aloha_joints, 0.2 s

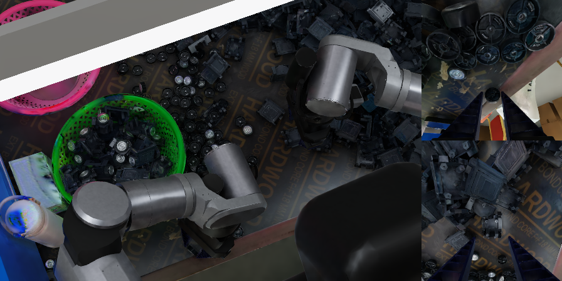R joints -45 -44 44 -99 -56 88 58, 351 -166 58, 1 0 -100, -99 10 -1, 54. L joints -78 28 -99 -97 -104 -82 -116, 219 127 17, -14 32 -94, -92 -39 0, 31. Camera 100 142 1211, 25 -11 -96, -41 -91 0
[-1.359, 0.489, -1.722, -1.685, -1.821, -1.431, -2.023, 0.30, -0.788, -0.774, 0.777, -1.732, -0.982, 1.542, 1.007, 0.52]

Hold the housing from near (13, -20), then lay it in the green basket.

[-1.359, 0.489, -1.722, -1.684, -1.820, -1.431, -2.022, 0.37, -0.788, -0.774, 0.777, -1.732, -0.982, 1.542, 1.007, 0.53]
